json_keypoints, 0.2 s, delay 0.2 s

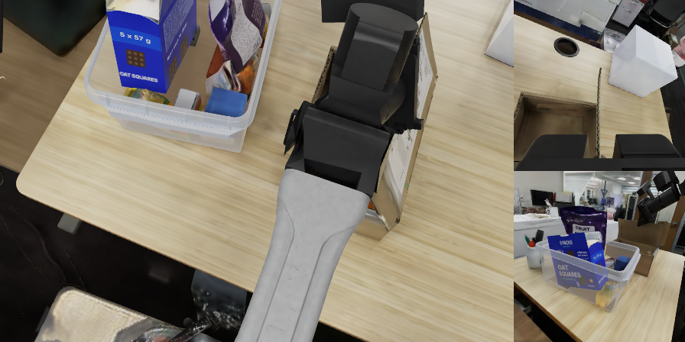R 466 -72 212, 77 -28 -58, -1 -91 42, 1. Camera 147 3 766, 31 11 -94, 32 -95 0
{"arm": {"points": [374.4, -38.7, 281.7, 466.5, -62.2, 207.7, 466.3, -81.6, 216.8]}}

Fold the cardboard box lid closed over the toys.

{"arm": {"points": [375.0, -41.7, 278.7, 465.7, -67.4, 203.7, 465.9, -85.2, 212.7]}}
